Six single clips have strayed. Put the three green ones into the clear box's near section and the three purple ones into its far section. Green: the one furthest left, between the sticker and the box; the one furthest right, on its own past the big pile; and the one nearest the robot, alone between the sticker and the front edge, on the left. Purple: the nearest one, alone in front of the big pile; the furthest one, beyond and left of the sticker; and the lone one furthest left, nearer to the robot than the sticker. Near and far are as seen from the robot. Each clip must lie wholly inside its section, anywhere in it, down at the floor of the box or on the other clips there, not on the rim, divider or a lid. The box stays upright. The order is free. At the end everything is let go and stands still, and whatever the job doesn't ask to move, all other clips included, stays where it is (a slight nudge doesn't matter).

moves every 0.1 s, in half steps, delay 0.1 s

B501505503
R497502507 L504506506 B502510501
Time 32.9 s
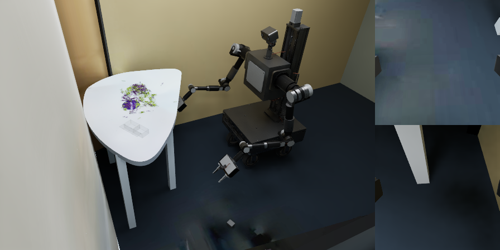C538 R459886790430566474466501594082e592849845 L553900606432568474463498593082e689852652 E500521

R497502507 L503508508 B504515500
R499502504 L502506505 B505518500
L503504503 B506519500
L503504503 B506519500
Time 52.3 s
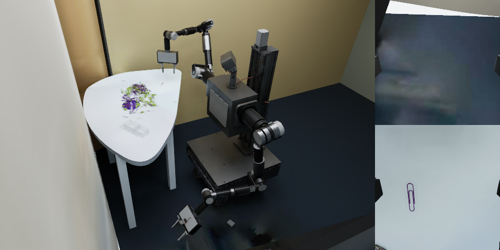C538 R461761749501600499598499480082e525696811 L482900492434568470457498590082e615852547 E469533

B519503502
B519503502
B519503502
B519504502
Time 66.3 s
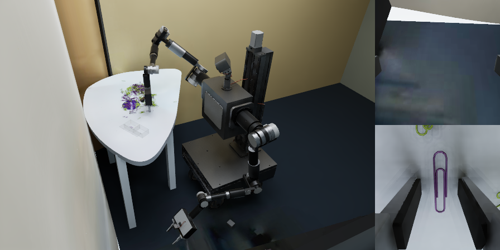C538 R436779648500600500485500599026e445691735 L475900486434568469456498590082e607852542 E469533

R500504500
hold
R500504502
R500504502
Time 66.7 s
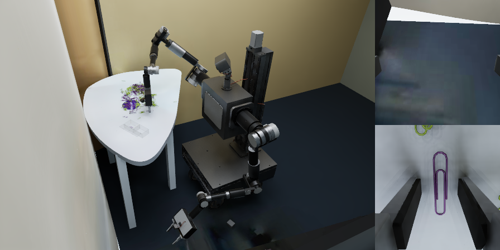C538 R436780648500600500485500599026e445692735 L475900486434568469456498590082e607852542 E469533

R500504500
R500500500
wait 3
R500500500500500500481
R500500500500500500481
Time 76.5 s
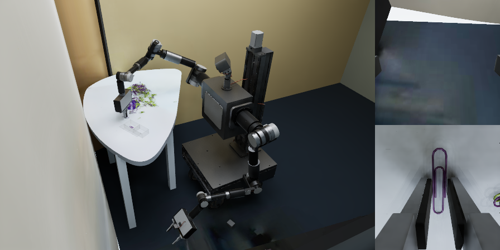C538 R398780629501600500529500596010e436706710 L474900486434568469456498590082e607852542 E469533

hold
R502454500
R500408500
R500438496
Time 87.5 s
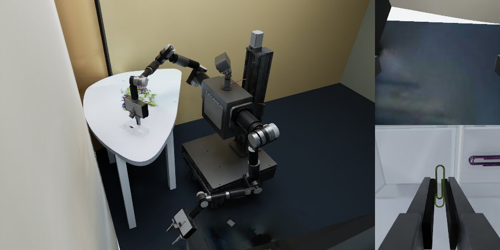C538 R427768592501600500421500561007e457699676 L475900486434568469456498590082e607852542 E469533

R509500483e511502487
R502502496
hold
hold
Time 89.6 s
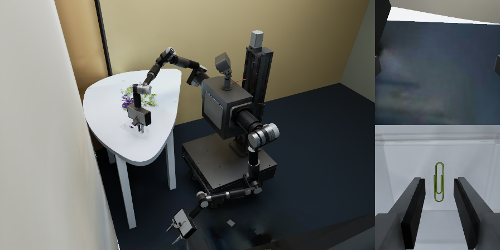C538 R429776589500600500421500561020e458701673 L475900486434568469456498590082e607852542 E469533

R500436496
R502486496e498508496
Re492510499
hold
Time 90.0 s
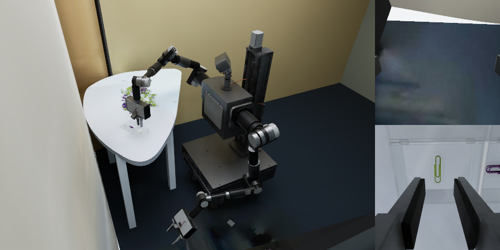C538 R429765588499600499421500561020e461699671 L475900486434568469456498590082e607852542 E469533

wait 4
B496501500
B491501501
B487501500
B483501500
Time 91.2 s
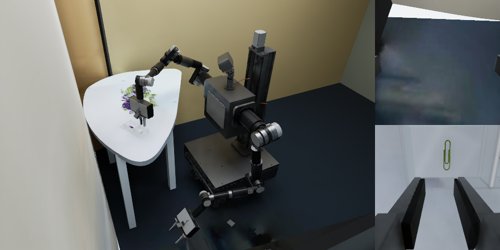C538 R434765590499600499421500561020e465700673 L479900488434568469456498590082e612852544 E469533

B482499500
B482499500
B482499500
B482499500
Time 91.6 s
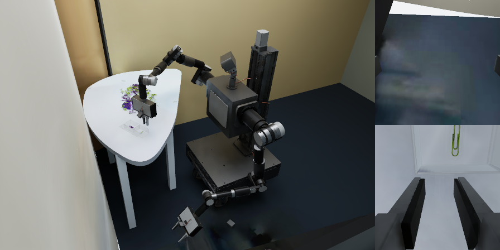C538 R438765592499600499421500561020e469700675 L483900490434568469456498590082e616852546 E469533

B482499500
B482499500
B486498500
B491498500
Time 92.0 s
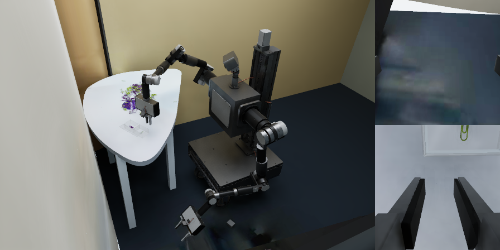C538 R442765594499600499421500561020e473700677 L488900492434568469456498590082e620852548 E469533

B495498500
hold
hold
hold
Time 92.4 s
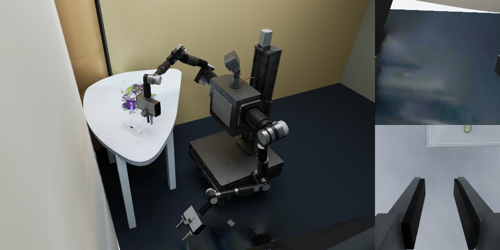C538 R443766594499600500421500561020e475699678 L489900493434568469456498590082e621852548 E469533

hold
R504498500500498500500e502498500
R514494503500494502500e511484505
R529490507502490504500e521464514
R544488518503486508500e532448523
R549492532505486508500e541434534
R551498554509490507500e556428537
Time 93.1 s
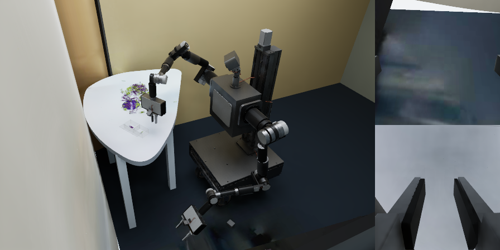C538 R451765597497600501416497554020e480691681 L489900493434568469456498590082e621852549 E469533

R551506576509494507500e569420548
R547514598510500503500e577420555
R539520621510508503500e588422558
R532522636508518501500e596428562
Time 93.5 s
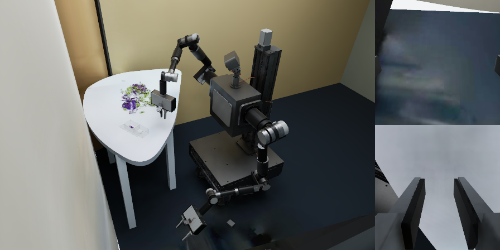C538 R463768614495600508415491552020e495676691 L489900493434568469456498590082e621852549 E469533

R528520648506526499500e602436565
R524516650502532500500e608446566
R523516646496538500500e606456565
R525516640494540499500e602468563
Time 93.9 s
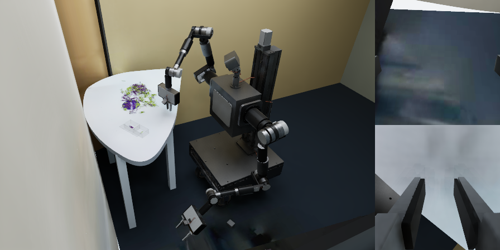C538 R470774645498599511428491569020e516663705 L489900493434568469456498590082e621852549 E469533

R521510623490538501500e591478556
R520508605488538501500e585486551
R517506581490532501500e568492538
R511506559492524503500e551496530
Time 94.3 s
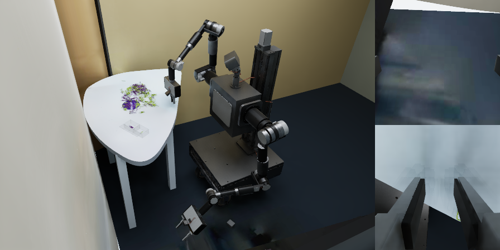C538 R475776670501600504451497587020e534658716 L489900493434568469456498590082e621852549 E469533

R505502534494514503500e530498517
R503500512e513500507
hold
hold
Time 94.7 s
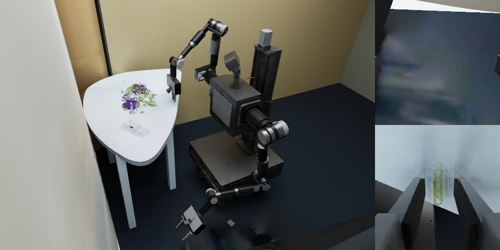C538 R476777676500600500459500591020e540658719 L489900493434568469456498590082e621852549 E469533

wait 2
R500504500500500500506
R502508500500500500506
R504510502e472496527
R504508502e463494535
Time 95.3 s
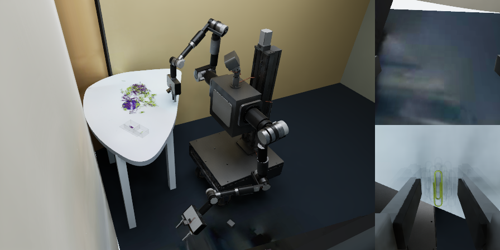C538 R476778676499600500459500591026e540657720 L489900493434568469456498590082e621852549 E469533

R504506498
R502506498
R500508500e466498525
R500506500e457498536
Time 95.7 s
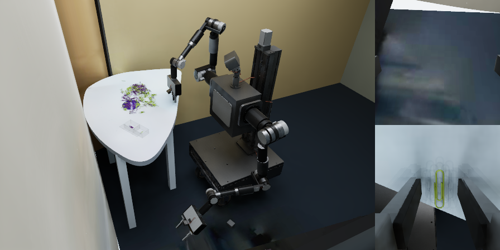C538 R477779676499600500459500591026e536657724 L489900493434568469456498590082e621852549 E469533

R504506498
R502504498
R500504500e475500516
R500504500e472500521
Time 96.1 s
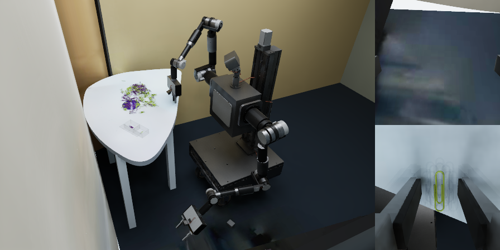C538 R477780676500600500459500591026e531657729 L489900493434568469456498590082e621852549 E469533

R502504498
R500500500
R500500500
R500500500
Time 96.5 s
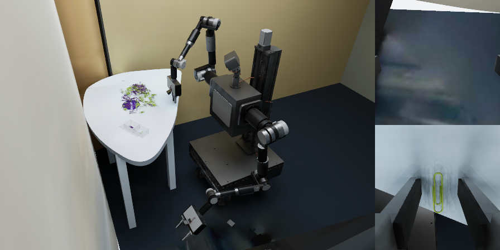C538 R477780676500600500459500591026e528657732 L489900493434568469456498590082e621852549 E469533

R500498500
R502496502
R502496502
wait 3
R500500500500500500480
R500502500500500500480
hold
hold
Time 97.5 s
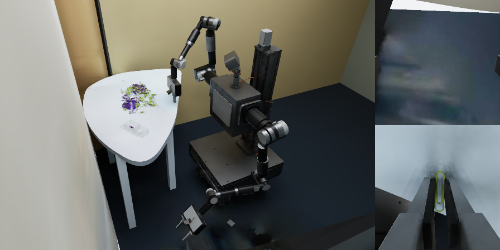C538 R477780676500600500459500591006e528657732 L489900493434568469456498590082e621852549 E469533

R500456500
R500412500
R497440494e509500535
R498488496e493500515
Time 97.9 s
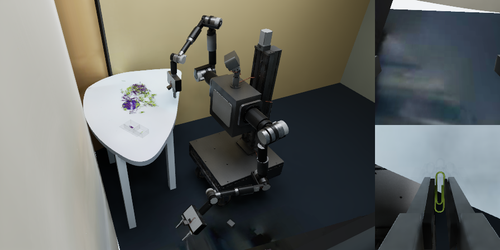C538 R477770677500600500459500591006e531657736 L489900493434568469456498590082e621852549 E469533

hold
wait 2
B504499500
B509499500
B513499500
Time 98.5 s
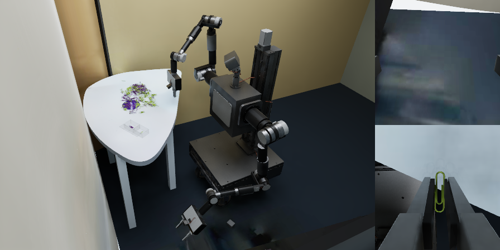C538 R477769676500600499459500591006e530657738 L489900493434568469456498590082e621852548 E469533

B517499500
B518499500
B518500500
B518500500
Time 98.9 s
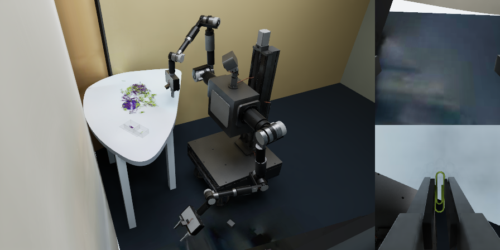C538 R473769675500600499459500591006e527657736 L485900491434568469456498590082e618852547 E469533

B518500500
B518500500
B518501500
B518501500
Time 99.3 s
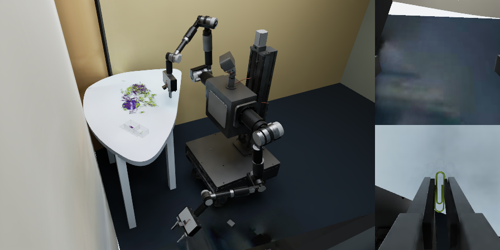C538 R469769673500600499459500591006e523657735 L481900490434568469456498590082e613852545 E469533

B518501500
B518501500
B518501500
B514501500
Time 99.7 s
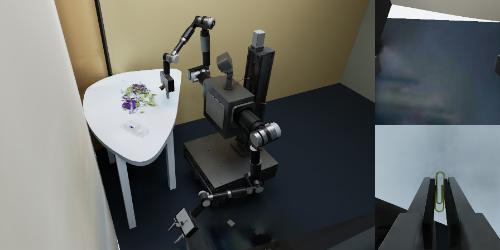C538 R465769671500600499459500591006e519657733 L477900488434568469456498590082e610852544 E469533

B509502500
B505502500
hold
hold
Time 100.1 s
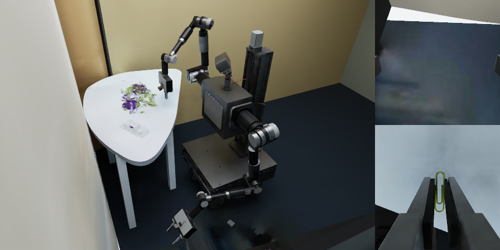C538 R463769670500600499459500591006e516657732 L475900487434568469456498590082e607852543 E469533

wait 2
R495498494e498500496
R488492481502496502500e487500485
R476486462502490502500e473500470
R466482441504484504500e460502455
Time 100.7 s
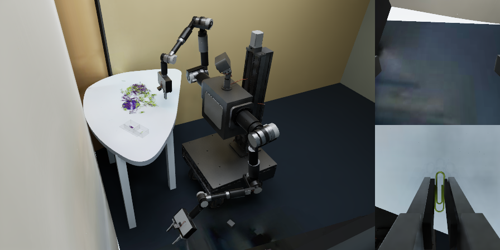C538 R461768667499600500457500590006e514657729 L475900486434568469456498590082e607852542 E469533

R459478425504480504500e451506442
R453478408504478504500e441512431
R450480396504478504500e433518424
R451484386504476502500e428526418
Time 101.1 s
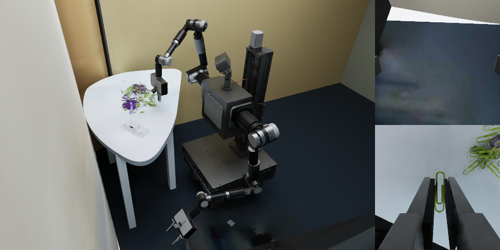C538 R451762651496600503444495583006e503659717 L474900487434568469456498590082e607852542 E469533

R451488378504476502500e426536410
R455494378502476502500e428544412
R458500375500478500500e430552412
R463506377498480498500e432562412
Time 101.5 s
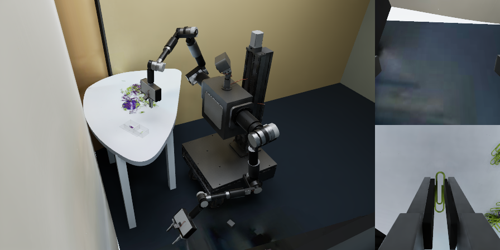C538 R440759625493600504431492572006e488667699 L474900487434568469456498590082e607852542 E469533

R467512386498482498500e438566415
R471518398498486496500e445572421
R476524410497490494500e451574426
R479526424497494492500e460572433
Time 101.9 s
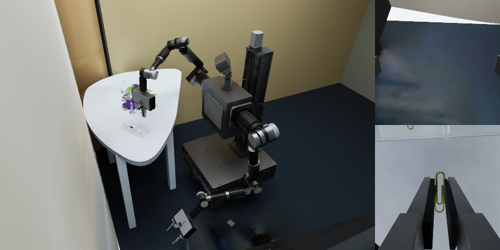C538 R433761602494600502423494563006e475680682 L474900487434568469456498590082e607852542 E469533

R484528437497496492500e469566443
R485528451497496494500e476560452
R489524463499498494500e480550462
R494520476e487538473
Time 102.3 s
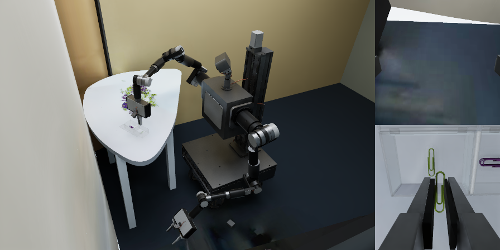C538 R428765590498600500421498561006e468693671 L474900487434568469456498590082e607852542 E469533

R499514486e493522485
R501506494e497508494
hold
hold
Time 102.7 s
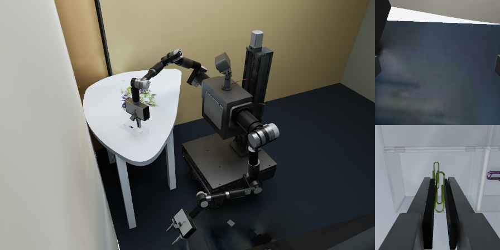C538 R428768587499600500421499561006e467698667 L474900487434568469456498590082e607852542 E469533

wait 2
R500520500e492500505
R504554502500502498500e485502511
R508560501e485502511
R502532504e493500507
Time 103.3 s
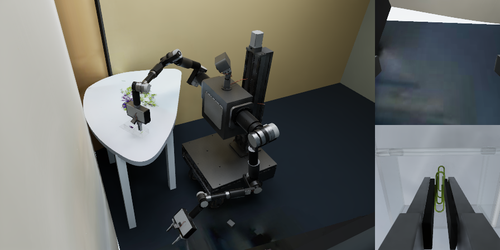C538 R429774587500600500421500561006e466698668 L474900487434568469456498590082e607852542 E469533

R500506502
hold
hold
hold
R500500500500500500514
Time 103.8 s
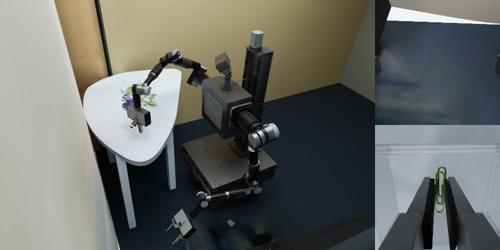C538 R429777587500600501421500561007e465698668 L474900487434568469456498590082e607852542 E469533

R500500500500500500514
hold
hold
hold
